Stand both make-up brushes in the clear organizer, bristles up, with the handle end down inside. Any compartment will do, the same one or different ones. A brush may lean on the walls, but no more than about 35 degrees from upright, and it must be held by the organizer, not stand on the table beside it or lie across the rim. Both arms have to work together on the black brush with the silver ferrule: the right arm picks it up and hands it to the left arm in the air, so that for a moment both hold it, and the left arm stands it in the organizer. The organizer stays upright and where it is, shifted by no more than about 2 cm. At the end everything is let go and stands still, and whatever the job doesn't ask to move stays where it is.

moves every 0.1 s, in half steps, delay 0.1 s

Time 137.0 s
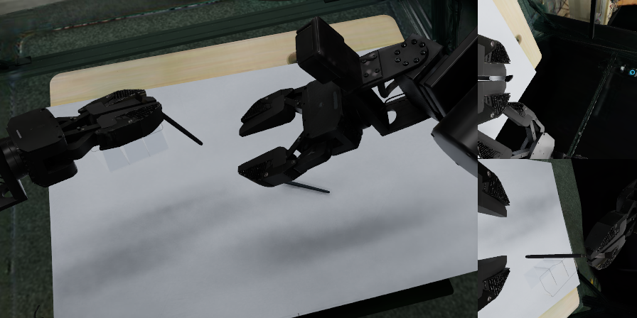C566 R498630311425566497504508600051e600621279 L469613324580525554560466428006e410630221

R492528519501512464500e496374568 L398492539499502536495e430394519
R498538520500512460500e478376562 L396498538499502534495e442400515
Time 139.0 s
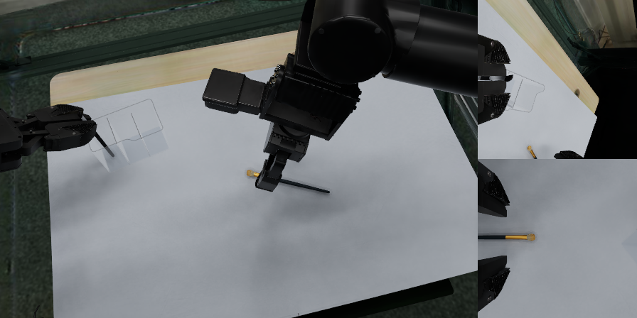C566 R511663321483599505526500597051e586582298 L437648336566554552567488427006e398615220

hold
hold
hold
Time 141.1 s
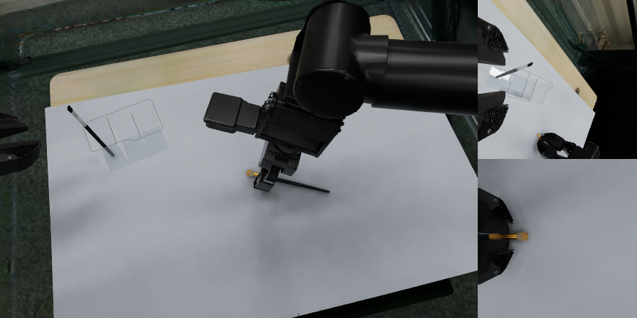C566 R510678321483598505526500597007e585583298 L421636323566554552567488427034e391605208

R500502500500500500494
R500502500500500500494
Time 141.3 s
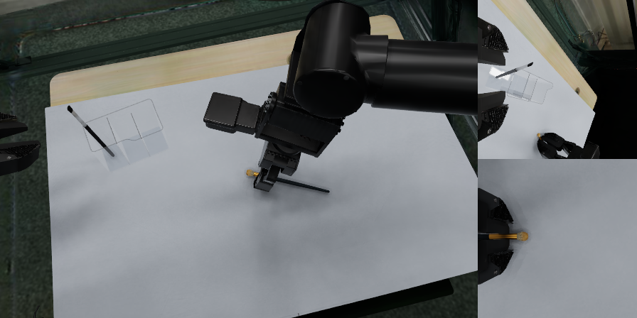C566 R510678322483598505526500597007e585583298 L421636323566554552567488427034e391605208

R500484500
R500466500
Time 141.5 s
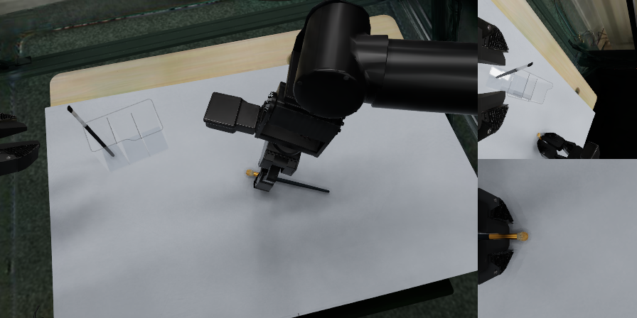C566 R510678321483598505526500597007e585582298 L420636323566554552567488427034e391605208

R498458502
R498460504
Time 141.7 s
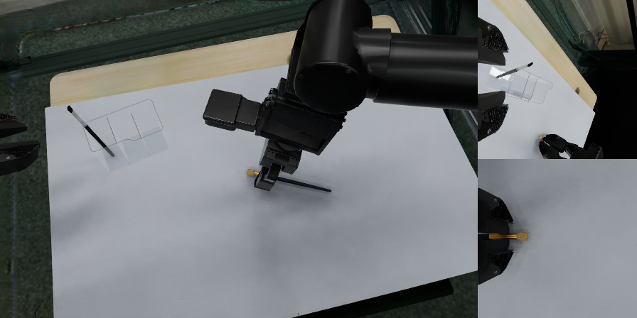C566 R510675321483599504526500597007e585580298 L420636323566554552567488427034e391605208

R500476502
R500488504e500484500
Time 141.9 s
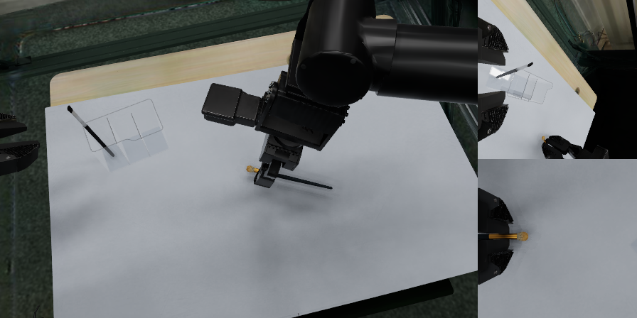C566 R510672321483598505526500597007e585579298 L420636323566554551567488427034e391605208

Re500488500
hold
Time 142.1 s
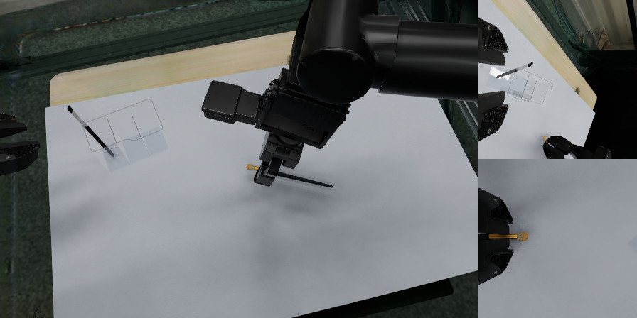C566 R510671322483598505526500597007e585578298 L420636323566554551567488427034e391605208

hold
hold
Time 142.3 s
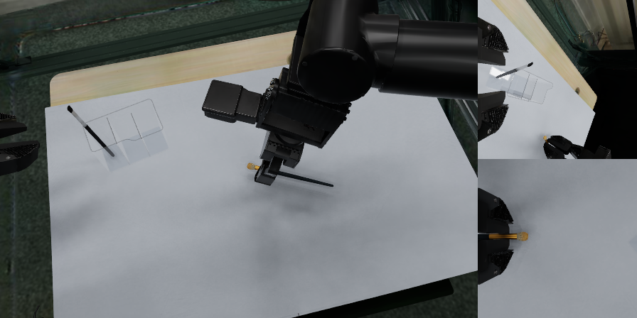C566 R511671322483598505526500597007e585577298 L420636323566554551567488427034e391605208

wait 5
R482480504505502511494
R463458509508504519494
R442430517515508532494
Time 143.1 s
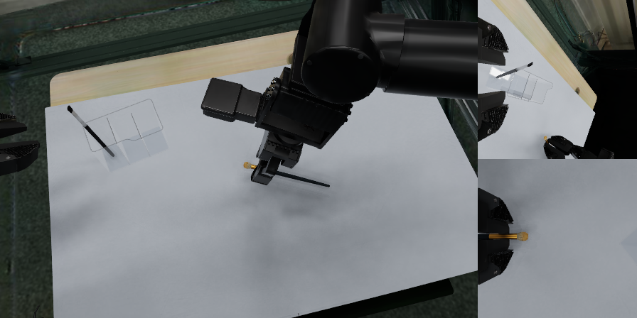C566 R508668322479597507527499596007e587577298 L420636323566554551567488427034e391605208

R426414521522510542494
R420408521524510546494
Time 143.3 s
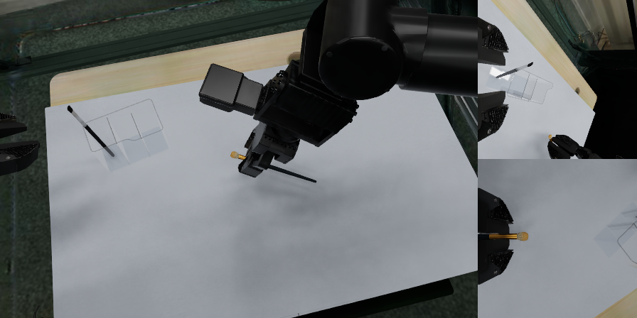C566 R503663323471595512529497596007e590576297 L420636323566554551567488427034e391605208

R416412512522510546494
R412414514522510546494
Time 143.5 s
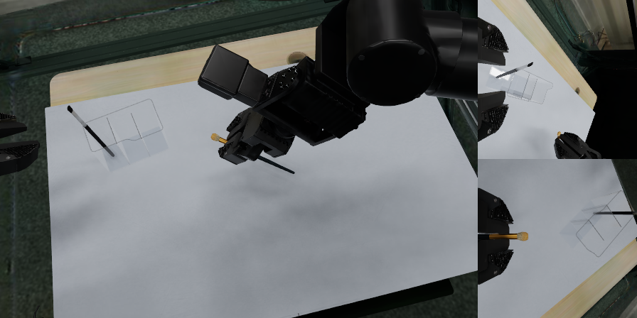C566 R492650327452585524535493593007e596578295 L420636323566554551567488427034e391605208

R412416516524510548494e523554488
R412422518525510551494e513568489
